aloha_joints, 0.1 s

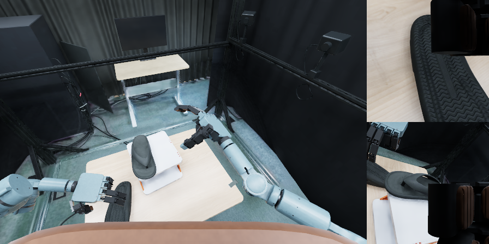R joints 123 -92 31 68 -90 -29 -27, 463 -4 464, -14 74 -66, -99 -14 5, 137, tips -79 -44 123, -121 -198 98, -96 -210 93, -14 -82 61, 5 -92 53. L joints -126 -73 52 -1 135 -93 -24, 330 360 157, 8 20 -98, 39 -91 -16, 117, tips -77 55 118, -105 186 106, -80 199 102, -12 82 60, 8 92 53. Torso joints 185. Base. Camera 59 -2 900, 73 0 -68, 0 -100 -1
[-2.205, -1.272, 0.909, -0.010, 2.365, -1.630, -0.417, 0.80, -0.077, 0.055, 0.118, -0.105, 0.186, 0.106, -0.080, 0.199, 0.102, -0.012, 0.082, 0.060, 0.008, 0.092, 0.053, 2.148, -1.613, 0.549, 1.184, -1.579, -0.506, -0.480, 0.94, -0.079, -0.044, 0.123, -0.121, -0.198, 0.098, -0.096, -0.210, 0.093, -0.014, -0.082, 0.061, 0.005, -0.092, 0.053, 0.185, 0.000, 0.000, 0.000]

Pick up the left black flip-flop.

[-2.211, -1.277, 0.919, -0.016, 2.358, -1.625, -0.424, 0.83, -0.077, 0.055, 0.118, -0.105, 0.188, 0.105, -0.081, 0.201, 0.101, -0.012, 0.082, 0.060, 0.008, 0.092, 0.053, 2.147, -1.625, 0.568, 1.204, -1.547, -0.491, -0.531, 0.95, -0.078, -0.044, 0.123, -0.121, -0.197, 0.099, -0.096, -0.210, 0.094, -0.014, -0.082, 0.062, 0.005, -0.092, 0.053, 0.177, 0.000, 0.000, 0.000]
